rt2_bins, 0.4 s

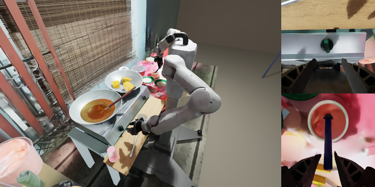R 302 -614 299, -5 -5 -100, 70 -71 0, 32. L 201 420 329, 82 -4 -58, 6 100 1, 56. Camera -119 907 1103, 33 -71 -62, -91 -42 0

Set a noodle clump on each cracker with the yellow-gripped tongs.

0 129 129 146 128 128 128 157 128 128 128 128 128 128 83
